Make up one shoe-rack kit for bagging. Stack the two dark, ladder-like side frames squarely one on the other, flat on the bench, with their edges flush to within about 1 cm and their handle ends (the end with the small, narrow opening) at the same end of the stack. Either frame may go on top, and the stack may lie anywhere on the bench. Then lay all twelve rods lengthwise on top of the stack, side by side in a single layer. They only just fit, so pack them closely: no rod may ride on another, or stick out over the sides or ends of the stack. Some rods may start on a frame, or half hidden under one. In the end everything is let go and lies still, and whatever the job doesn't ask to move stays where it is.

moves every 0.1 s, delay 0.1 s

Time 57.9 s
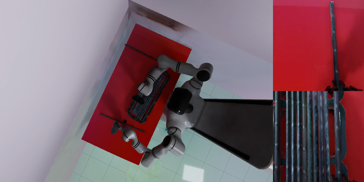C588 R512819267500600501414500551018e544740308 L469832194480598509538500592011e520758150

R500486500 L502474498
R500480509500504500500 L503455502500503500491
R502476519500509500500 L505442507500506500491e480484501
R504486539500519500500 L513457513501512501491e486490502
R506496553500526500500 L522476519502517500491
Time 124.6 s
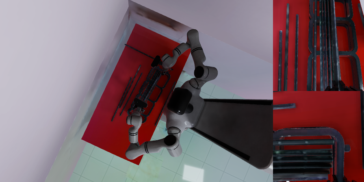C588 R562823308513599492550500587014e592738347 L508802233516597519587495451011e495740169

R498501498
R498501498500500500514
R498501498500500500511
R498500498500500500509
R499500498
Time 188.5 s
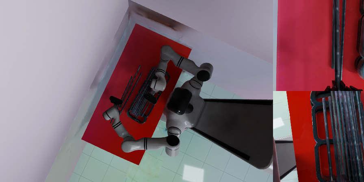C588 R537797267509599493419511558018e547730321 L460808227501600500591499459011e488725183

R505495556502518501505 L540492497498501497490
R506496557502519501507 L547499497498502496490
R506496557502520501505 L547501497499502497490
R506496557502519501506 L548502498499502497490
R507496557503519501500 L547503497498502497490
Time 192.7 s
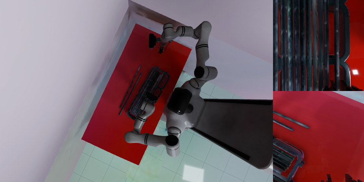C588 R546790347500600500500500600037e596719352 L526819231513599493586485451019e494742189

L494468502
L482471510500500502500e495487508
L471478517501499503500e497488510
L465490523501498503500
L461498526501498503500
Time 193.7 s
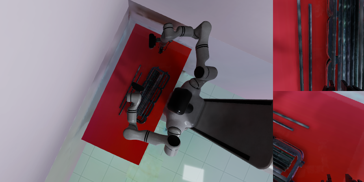C588 R546790347500600500500500600037e596719352 L496808250506600497589493454023e492731201

L461501529502498504500
L469500525502498503500
L476500521502499502500
L488499512
L498498506
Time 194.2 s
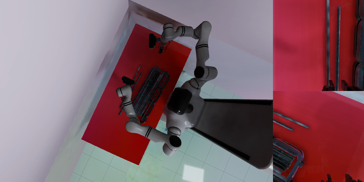C588 R546790347500600500500500600037e596719352 L479809261501600500590499457024e495727212

L502499502
L501499501
hold
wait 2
L500510500
L500521500
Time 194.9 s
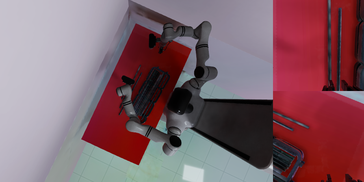C588 R546790347500600500500500600037e596719352 L479809263501600500590499457024e496727213

L501536498
L501545495
L502543495
L502539496
L502528497
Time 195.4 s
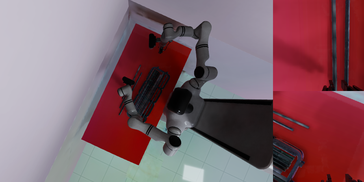C588 R546790347500600500500500600037e596719352 L479826263500600501590500456024e499734215

L503518497
L501511498499500500495
L500508497499500500495
L500504499500500500478
L500502500500500500480
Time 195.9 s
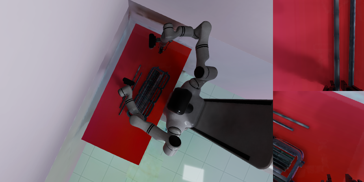C588 R546790347500600500500500600037e596719352 L479833262501600500590499457016e502738217

L501501499500500500490
L501501499500500500490
L500502498500500500490
L499490497
L500476498
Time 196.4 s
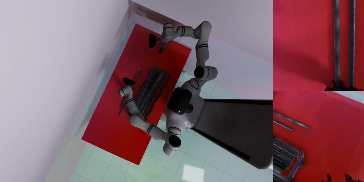C588 R546790347500600500500500600037e596719352 L479832262500600500590500456012e501737216

L499462499
L498454499
L507453495499500500490
L518456493499501499490
L531475485499503498490
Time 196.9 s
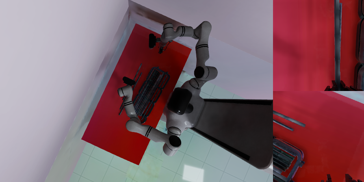C588 R546790347500600500500500600037e596719352 L482812260502600499590498457012e496730211

L538491479499502497490e495513478
L544501474498502496490e498520480
L543503475498502496490
L545503475498502496490
L545502475497502496490
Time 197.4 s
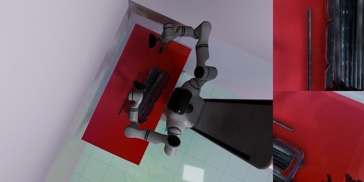C588 R546790347500600500500500600037e596719352 L503808251507600497588493454012e493734202

L546502476498503495490
L546502476498502496490
L545506476498502496490
L545509477498503496490
L535514481498502497490
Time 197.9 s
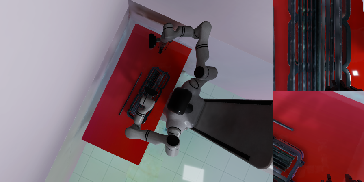C588 R546790347500600500500500600037e596719352 L526809239513599493586485452012e495741199

L525518487
L513511494
L506503499
hold
hold
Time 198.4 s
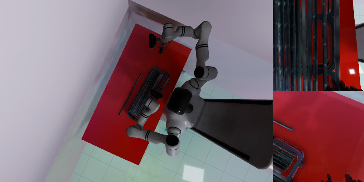C588 R546790347500600500500500600037e596719352 L535814234515599491585483450012e498747198

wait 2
L501508499
L502515499
L502513499
L501509499
L499505500
L497503501
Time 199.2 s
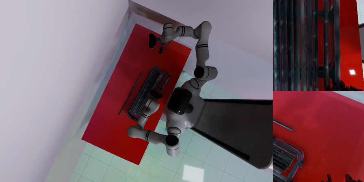C588 R546790347500600500500500600037e596719352 L535819234515599491585483451012e499749196

L497501502
L496500502
L496500502
L496500502
L496499503
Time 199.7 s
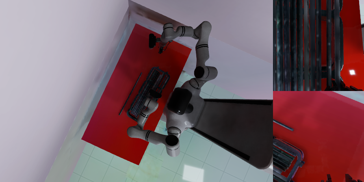C588 R546790347500600500500500600037e596719352 L534820235515598491585482451012e499749196

L495499503
L497499502500500500514
L498499502500500500507
L498499501
L499499501
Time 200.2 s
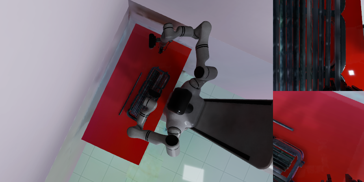C588 R546790347500600500500500600037e596719352 L533820235516598491586482452019e499749196

L499499501
L499499501
L498492502
L498486502
L495475502
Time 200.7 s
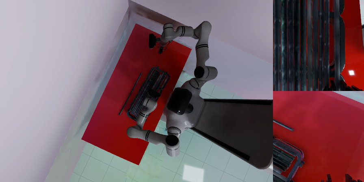C588 R546790347500600500500500600037e596719352 L532818236516598491585482451019e498747196

L492465502
L476472510501500503500
L462484518502500505500
L454494522502499505500
L453500523503498505500
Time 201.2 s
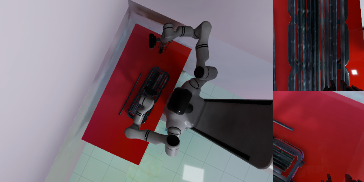C588 R546790347500600500500500600037e596719352 L521806241513599493586485451019e495739200

L452502524503497505506
L452503524502498505506
L452502524502498506506
L453502524503499506500
L461502521502499504500
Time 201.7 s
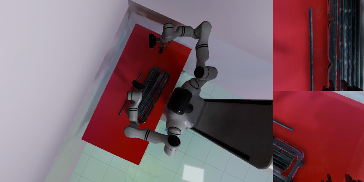C588 R546790347500600500500500600037e596719352 L496808254504600498588495453025e493733203

L469501517501499503500
L485500510
L496500503
hold
hold
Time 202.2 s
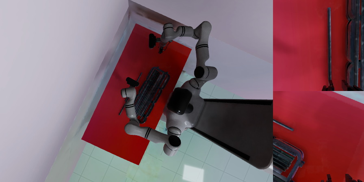C588 R546790347500600500500500600037e596719352 L486808259501600499588499453026e494731208

hold
L500511501
L501521501
L502535500
L502544499
L503542498
L503538498
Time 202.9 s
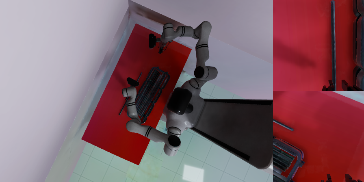C588 R546790347500600500500500600037e596719352 L486822261500600500588500453026e497736210

L502527497
L502518497
L501511497500499500494
L501508496500499500494
L501505497500499499477
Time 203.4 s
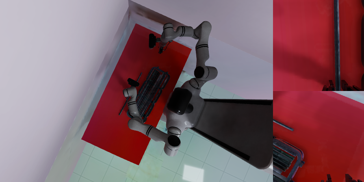C588 R546790347500600500500500600037e596719352 L486832261500600500588500453023e500741211

L500503497499499499480
L500502497499499499490
L501502497500500500490
L501502497500500500490
L500490497
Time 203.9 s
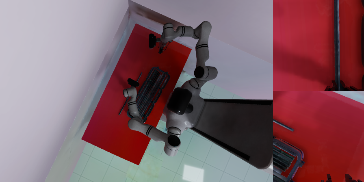C588 R546790347500600500500500600037e596719352 L487833261500600500588500453012e500741210

L499477497
L498462499
L498452501
L506452500500500500490
L515456497499501499490
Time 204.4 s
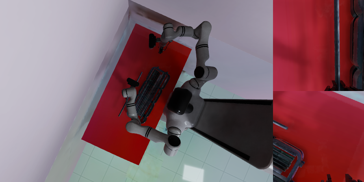C588 R546790347500600500500500600037e596719352 L488817260502600500589499454012e496736208

L530474493498502497490
L542491490497501496490
L549500488497501495490e506518500
L549502486497502494490e508521500
L549503487497501494490
